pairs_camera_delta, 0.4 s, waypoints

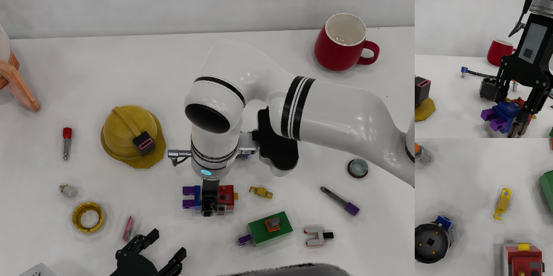R -1 92 748, -5 43 90, 2 90 -43, 43. L -67 172 712, 63 -49 61, 78 40 -48, 52. Camera 775, 0 -43 -90

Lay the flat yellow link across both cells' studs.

R: position x=+2 y=-13 z=-22 rotation rx=+0.1 ry=+0.0 rz=+0.2 grip=-1 | L: position x=+0 y=+0 z=+0 rotation rx=+0.0 ry=+0.0 rz=-0.1 grip=+1
